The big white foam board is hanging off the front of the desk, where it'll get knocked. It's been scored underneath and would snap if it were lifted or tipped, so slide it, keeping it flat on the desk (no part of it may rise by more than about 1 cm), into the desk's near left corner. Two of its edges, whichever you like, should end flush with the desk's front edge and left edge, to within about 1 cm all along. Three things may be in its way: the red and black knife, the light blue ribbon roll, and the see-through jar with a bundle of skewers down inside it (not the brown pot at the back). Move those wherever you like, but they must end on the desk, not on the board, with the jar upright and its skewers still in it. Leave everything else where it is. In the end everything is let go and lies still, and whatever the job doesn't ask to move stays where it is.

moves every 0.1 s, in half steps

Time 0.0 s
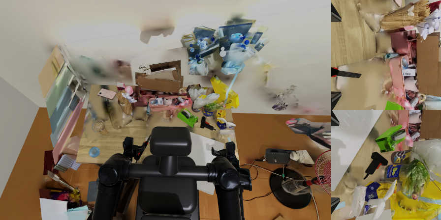C561 R590795346483557580598501520107e575736224 L450796354515557581598500481107e429737231

L502510494492504503494
L506518490482510505494
L512524486472516510485e443522543
L515530486467518513488e438534565
L516532488466522515482
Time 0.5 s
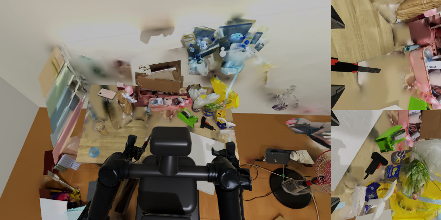C561 R590795346483557580598501520107e575736224 L452804348518577562595502470090e421742240

L518530489464522514488
L519528490464522514482
L519528493465522512488
L515522498474516509487
L509514502483512507493
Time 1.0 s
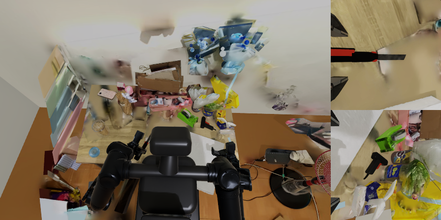C561 R590795346483557580598501520107e575736224 L457812343517593533589499454068e417753261

L505508504492506503500
L488502508
L491500508
Le505500494
Le507502492
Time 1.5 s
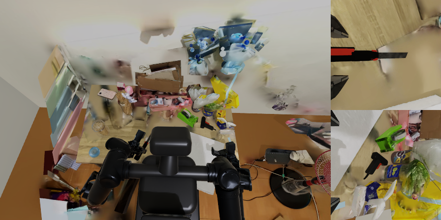C561 R590795346483557580598501520107e575736224 L456813344516594530588500453066e412753267

hold
hold
hold
L497522503
L496544505
L496560502
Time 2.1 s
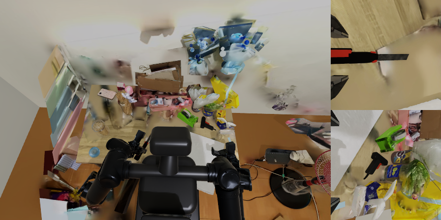C561 R590795346483557580598501520107e575736224 L456818345516594531588500453066e410752267

L500562500
L502550501e481494518
L502538501e483494517
L497520503500502503460
L498506499499500502460
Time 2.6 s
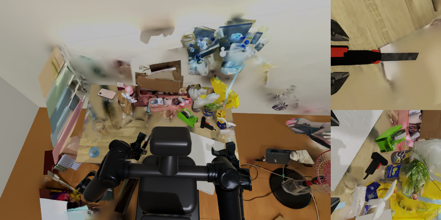C561 R590795346483557580598501520107e575736224 L456828346516594530588500453046e407751270

L499500502500500500460
L500500500501500498463
L500500500500500500465
L498500499500500500465
L502500501500500500465
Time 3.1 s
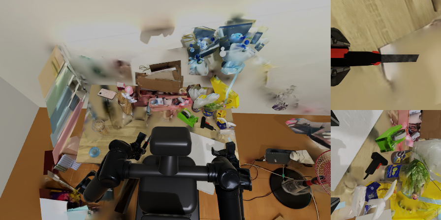C561 R590795346483557580598501520107e575736224 L456827346516594530588500453036e407751270

L500482500
L500464500
L500440506
L502428504
L502436507e505504504
